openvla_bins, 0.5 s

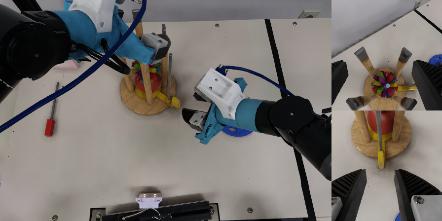R 67 -14 559, -54 -13 83, 59 -76 27, 40. L -50 -154 433, 42 -36 83, 82 54 -18, 87. Camera 622, 1 -33 -94

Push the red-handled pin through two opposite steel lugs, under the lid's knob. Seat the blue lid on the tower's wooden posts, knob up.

128 128 128 128 128 128 107 128 128 126 129 129 128 236
